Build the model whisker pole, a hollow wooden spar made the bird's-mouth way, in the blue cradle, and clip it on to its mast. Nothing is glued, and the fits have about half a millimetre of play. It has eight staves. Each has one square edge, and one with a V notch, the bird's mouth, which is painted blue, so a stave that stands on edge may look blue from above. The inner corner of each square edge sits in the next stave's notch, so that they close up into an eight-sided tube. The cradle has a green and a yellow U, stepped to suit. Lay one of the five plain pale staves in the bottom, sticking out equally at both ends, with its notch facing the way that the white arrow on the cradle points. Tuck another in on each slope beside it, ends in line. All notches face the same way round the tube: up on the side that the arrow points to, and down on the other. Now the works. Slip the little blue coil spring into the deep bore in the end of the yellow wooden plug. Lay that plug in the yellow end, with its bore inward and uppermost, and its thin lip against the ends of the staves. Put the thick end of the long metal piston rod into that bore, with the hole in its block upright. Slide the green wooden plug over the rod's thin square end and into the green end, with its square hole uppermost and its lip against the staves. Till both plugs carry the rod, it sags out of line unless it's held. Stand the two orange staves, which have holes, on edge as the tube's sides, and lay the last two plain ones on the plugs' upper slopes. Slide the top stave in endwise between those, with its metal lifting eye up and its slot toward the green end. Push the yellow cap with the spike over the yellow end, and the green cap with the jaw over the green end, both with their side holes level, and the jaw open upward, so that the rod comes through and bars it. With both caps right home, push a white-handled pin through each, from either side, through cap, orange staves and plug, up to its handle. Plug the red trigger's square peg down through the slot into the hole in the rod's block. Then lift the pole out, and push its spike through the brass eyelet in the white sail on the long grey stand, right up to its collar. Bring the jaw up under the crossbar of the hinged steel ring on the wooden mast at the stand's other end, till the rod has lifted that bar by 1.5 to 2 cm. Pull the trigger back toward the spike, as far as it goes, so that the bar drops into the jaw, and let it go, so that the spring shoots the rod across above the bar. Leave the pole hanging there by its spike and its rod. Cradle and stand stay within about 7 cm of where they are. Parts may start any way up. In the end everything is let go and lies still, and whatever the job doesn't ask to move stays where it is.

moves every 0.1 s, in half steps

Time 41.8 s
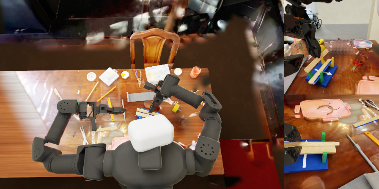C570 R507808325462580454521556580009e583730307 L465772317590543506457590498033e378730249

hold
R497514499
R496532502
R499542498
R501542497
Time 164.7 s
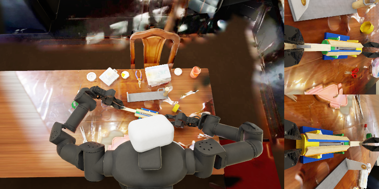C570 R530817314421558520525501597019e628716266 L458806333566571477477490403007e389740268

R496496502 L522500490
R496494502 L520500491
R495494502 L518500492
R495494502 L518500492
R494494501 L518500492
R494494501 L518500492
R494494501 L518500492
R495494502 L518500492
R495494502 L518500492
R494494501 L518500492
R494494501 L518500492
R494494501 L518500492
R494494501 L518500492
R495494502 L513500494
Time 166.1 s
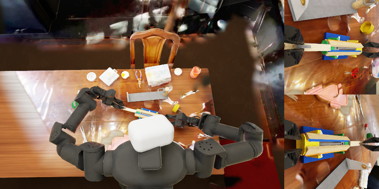C570 R530817314421558520525501597019e628716266 L459806333566572477477490403007e389740268

R495494502 L506500495
R494494501 L500500496
R494494501 L493500499
R494494501 L489500500
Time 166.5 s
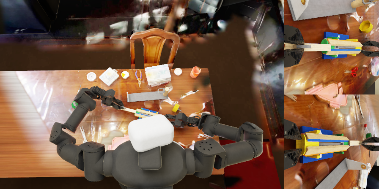C570 R529816314421558520525501597019e628716266 L458807332567570476476490403007e389740268

R496496502 L486500502
L492500501
L495500502
hold
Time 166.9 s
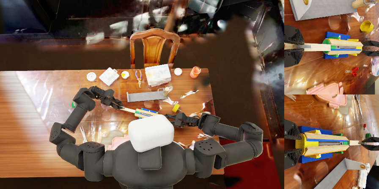C570 R529816315421557520525501597019e628716266 L457807332567570476476490403007e389740268

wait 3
L502498499
L504498498
L506500499
L506502499
L507502497
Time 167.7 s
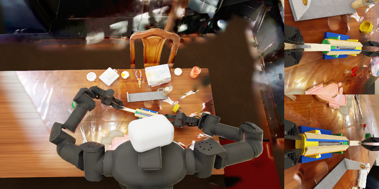C570 R529816315421557520525501597019e628716266 L457806333567570477476490403007e389740268

L509500496
L509502496
L511502495
L513502494
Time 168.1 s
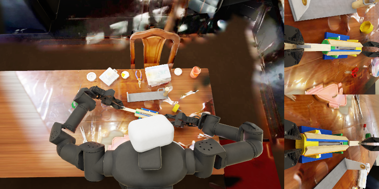C570 R529816315421557520525501597019e628716266 L458806333567571477477490403007e389740268

L513502494
L513500494
L513500494
L513502494
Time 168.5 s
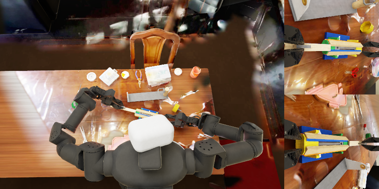C570 R529816315421557520525501597019e628716266 L458806333566571477477490403007e389740268

L513502494
L513502494
L513500494
L513500494
L513502494
L513502494
L513502494
L513502494
L513502494
L513500494
L511502495
L508502494
L507502492
L506502493
L506502493
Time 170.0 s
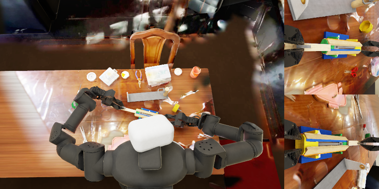C570 R529816314420557520525501597019e628716266 L458807332567571477476490403007e389740267

L503500497
L505500496
L507502497
L505502498
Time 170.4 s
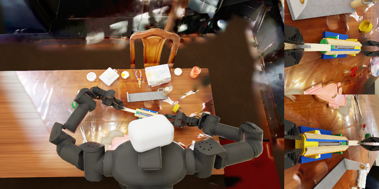C570 R529816314420557520525501597019e628716266 L459806332567570477476491403007e389740267

L505502498
L504502498
L503502497
L503502497
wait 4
